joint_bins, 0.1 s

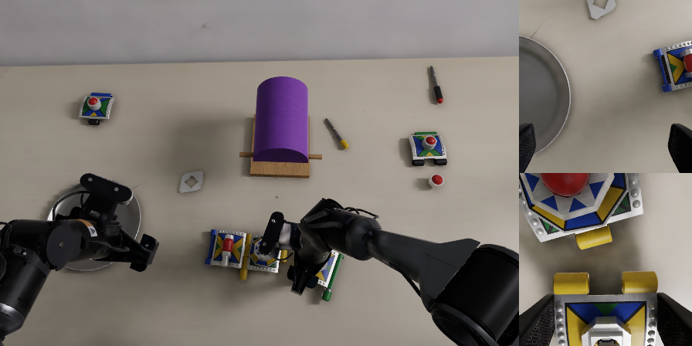R joints 39 108 -56 1 42 -22, 219 -72 33, 1 3 -100, 92 -39 0, 72. L joints -8 64 -41 -9 53 18, 222 245 173, 33 -15 -93, -38 -93 1, 98. Camera 10 -1 872, 43 3 -90, 1 -100 -3

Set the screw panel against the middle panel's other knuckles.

128 129 128 128 128 128 80 128 127 128 128 128 128 255
